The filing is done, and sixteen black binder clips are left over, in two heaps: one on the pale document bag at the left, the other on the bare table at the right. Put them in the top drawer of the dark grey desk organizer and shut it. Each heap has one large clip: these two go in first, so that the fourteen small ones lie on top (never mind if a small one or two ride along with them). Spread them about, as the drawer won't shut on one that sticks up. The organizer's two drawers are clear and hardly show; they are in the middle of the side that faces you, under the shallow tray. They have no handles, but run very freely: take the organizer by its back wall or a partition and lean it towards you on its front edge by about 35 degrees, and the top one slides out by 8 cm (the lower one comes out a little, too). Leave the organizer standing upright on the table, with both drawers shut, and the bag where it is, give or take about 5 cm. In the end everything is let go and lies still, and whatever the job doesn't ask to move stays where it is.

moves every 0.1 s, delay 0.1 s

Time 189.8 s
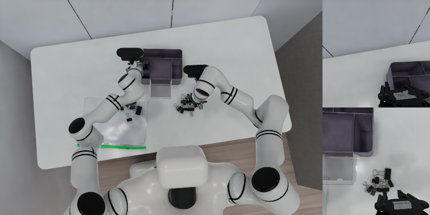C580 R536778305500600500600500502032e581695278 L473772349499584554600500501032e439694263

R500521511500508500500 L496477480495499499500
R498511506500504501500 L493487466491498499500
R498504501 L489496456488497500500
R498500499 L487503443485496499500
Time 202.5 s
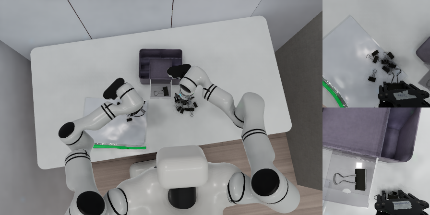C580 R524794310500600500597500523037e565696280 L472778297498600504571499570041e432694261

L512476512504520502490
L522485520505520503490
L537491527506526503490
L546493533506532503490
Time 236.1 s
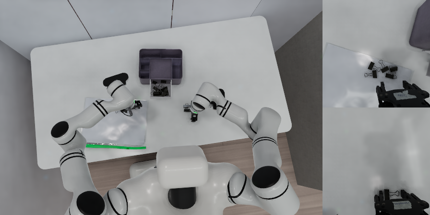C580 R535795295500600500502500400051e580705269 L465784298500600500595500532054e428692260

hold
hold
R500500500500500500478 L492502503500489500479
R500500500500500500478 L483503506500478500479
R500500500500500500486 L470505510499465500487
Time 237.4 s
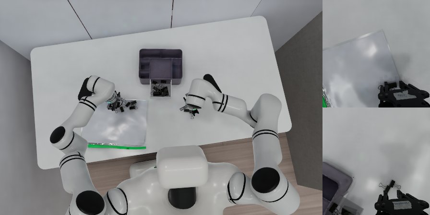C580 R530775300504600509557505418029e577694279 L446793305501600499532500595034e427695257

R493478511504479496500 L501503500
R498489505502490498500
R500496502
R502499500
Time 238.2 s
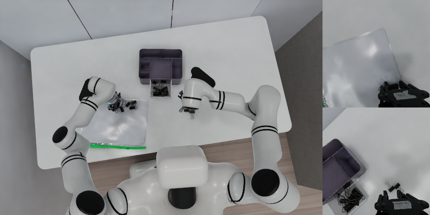C580 R527767303505599515577506437029e574688284 L446795305501600499532501595034e428696257

hold
hold
hold
R500507497498509501523 L500501500500500500480
R501514494497518502523 L500501500500500500480
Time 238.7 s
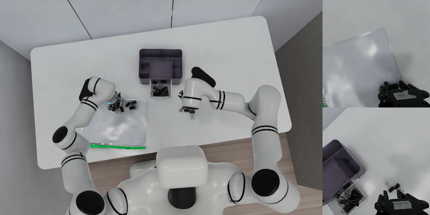C580 R527768303505599515575506435033e574689284 L446795305501600499532501595030e428696257

R501524488495529504514 L500500500500500500488
R500530485494537506500 L500500500500500500490
R500531484494538505500 L492497501500500500490
R500530485494536505500 L485494502500500500490
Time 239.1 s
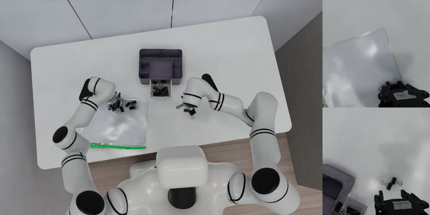C580 R528777299504600506538504408051e574695279 L446795305501600499532501595025e428696257

R498523488496526504500 L482489502
R500516491497518503500 L484485500
R498507495498508502500 L492469500502506500490
R499503499 L499455500503514500490
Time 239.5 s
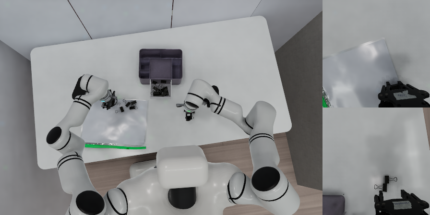C580 R528785295500600500504500400051e575702274 L440789306500600500534500594025e424693257

R498501500 L511454504504516500490
L519459507504515501490
L537472512504517500490
L547482516504518500490
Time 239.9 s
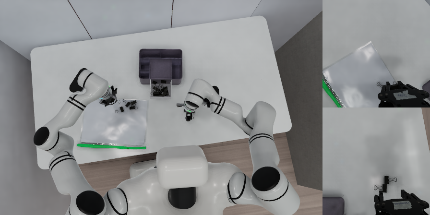C580 R528785295500600500503500400051e575702274 L446772308500600505554496584025e419687258

L559491517504521500490
L564495519505522500490
L567496520505522500490
L567496520505522500490
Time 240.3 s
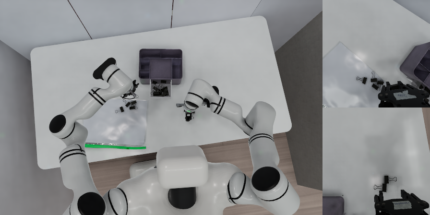C580 R528785295500600500504500400051e575702274 L469768316502599511576491564025e432685266

Re503495504 L566496519505521500490
Re503495504 L564497518505521500490
R503500502 L551500515504517500490
L540503510502512500490
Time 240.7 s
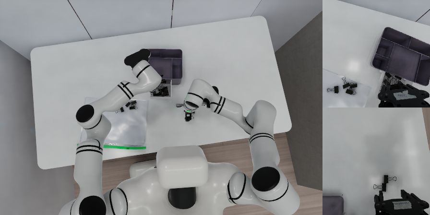C580 R527786294500600500504500400051e576701274 L494767324506598517592488536025e450682272

L523511505501508501490
L513516502501505500490
L503512499
L500504499
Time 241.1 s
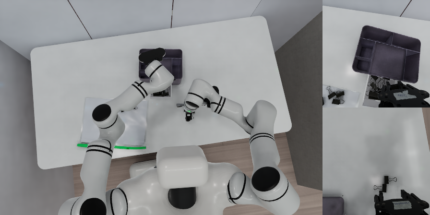C580 R528786295500600500504500400051e576701274 L503771326508598519596488525025e460682272

hold
hold
hold
R499500501500491500500 L500501500500500500514
R499500502500481500500 L500501500500500500507
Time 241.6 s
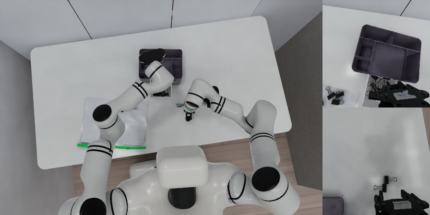C580 R528786294500600499506499400051e576700275 L503771326508598519596488525026e459682272

R501501505501470500500 L492497496500504500500
R503502506501461500500 L484492491499508501500
R503502507500458500500 L462494482498518503500
R503502507500458499500 L448498473497527504500
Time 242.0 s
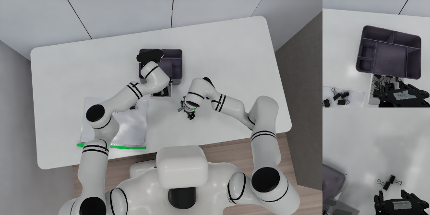C580 R527786296499600499554500416051e577697278 L499770323508598517598489514032e452683271

R503502508501458499500 L435502468497530506500
R502503506501458500500 L435501467497531505500
R502504506501458500500 L434500466496531505500
R502504506500458499500 L433500467497531506500
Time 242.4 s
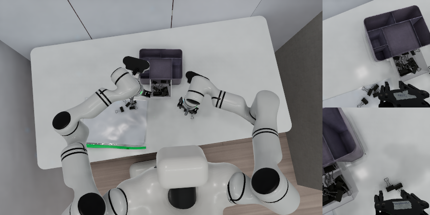C580 R528787298499600500594501467051e576693281 L475770310508599509594496467032e430683266

R502504505500461499500 L439504470497528505500
R503504504501464500500e500498501 L446509471497525505500
R503509502500478500500 L460521479498522504500
R501513501500491500500 L473532485498520503500
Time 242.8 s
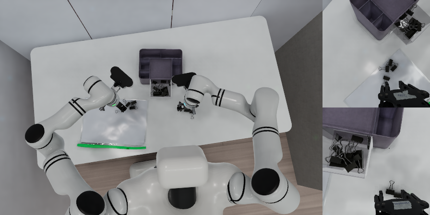C580 R528789300500600500597500522051e576691282 L452773298502600503572500430032e415681257

R500516500500496500500 L485532492498516503500
R500518499 L495529496498512502500
R501511499 L501516500499506500500
R501504498 L501505500
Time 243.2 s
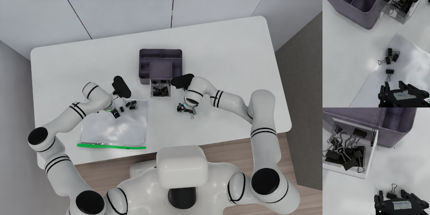C580 R528794300499600500596501528051e575693281 L446785295499600500554501416032e414685255

hold
hold
hold
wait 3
R500501500500500500465 L510503506500501500505
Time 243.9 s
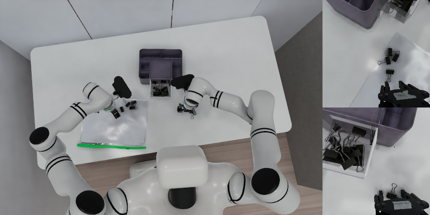C580 R528795300500600500596500528051e574693281 L446785295499600500554500416032e416686256

R500502500500500500465 L519506512500501500505
R500502500500500499477 L517513510
R501501500500500499491 L508518505
R497498494500500500491 L501520501
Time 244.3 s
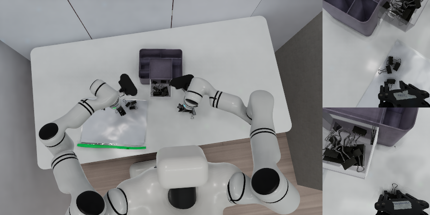C580 R528795300500600500596500528025e574693281 L452789298500600500554500416035e421688258

R493495488500500500491 L500518501
R492490485 L499510500
R493487487 L499504499
R492473496503506503500
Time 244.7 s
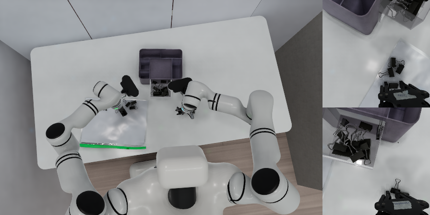C580 R526793295500600500596500528016e574693281 L452794299500600500554500416035e424691259

R500500500500500500500 L500500500
R500500500500500500500
R500496497500506500500
R498494501
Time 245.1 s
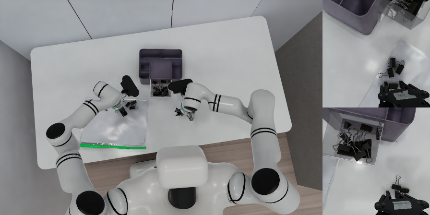C580 R524790294499600501597501523016e575693281 L453795299500600500554500416035e424691259

R501499501
hold
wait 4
R506494498500499500500 L500501500500500500478
R512489494500497499500 L500501500500500500478
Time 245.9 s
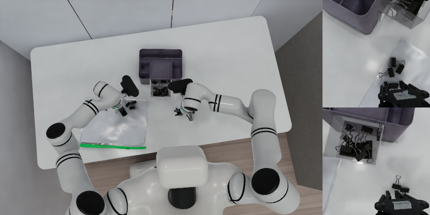C580 R525788294499600501597501523016e576692281 L452795299500600500554500416032e424691259

R517491490499496499500 L500501500500500499487
R518496487499496499500 L500500500500500500490
R513499492 L500488500500499500490
R504500496 L500475500500500500490
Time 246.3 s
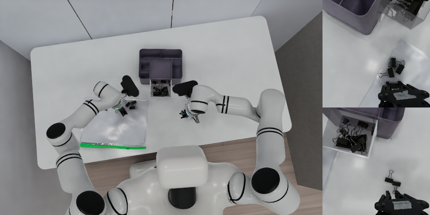C580 R531785291500600501596500528016e581690281 L452794298500600500554500416025e423690259

L500454502503498498490
L500440502504496497490
L500445502504497498490
L502454503504497499490
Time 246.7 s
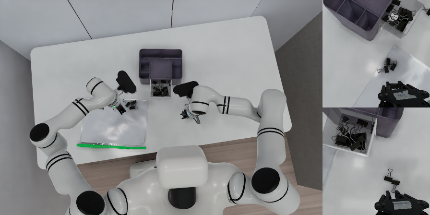C580 R531785290500600500596500528016e582690281 L453775299502600503558501418025e416682258

L515468507503498499490
L524479511503498499490
L544489516503497498490
L557496520504497498490
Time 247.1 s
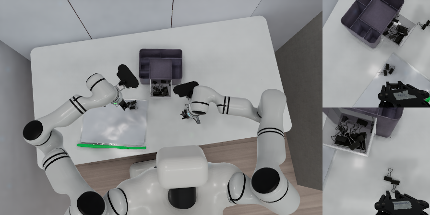C580 R531785290500600500596500528016e582690281 L460764302503600508563504422025e417677261

L566499523505497497490
L568500524505496497490
L561501521504497497490
L553503517503498498490
